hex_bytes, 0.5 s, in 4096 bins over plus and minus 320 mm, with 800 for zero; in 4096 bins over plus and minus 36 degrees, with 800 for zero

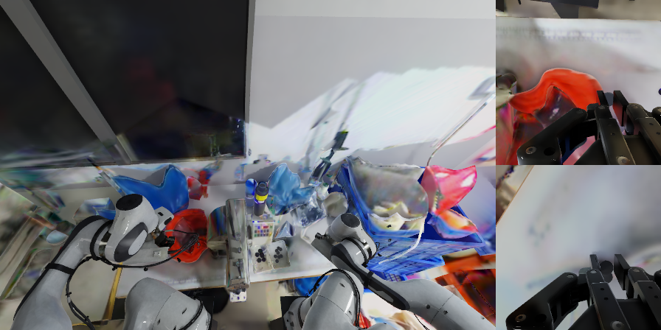R 426 1051 338, 0 100 0, -71 0 70, 22. L -320 845 258, 0 100 -9, -99 -1 -14, 14. Camera 1065, 3 76 65, 100 -3 0

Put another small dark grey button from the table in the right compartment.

7FD7FF8017FA7F97FCFFC8245EC5527D791E807FFF
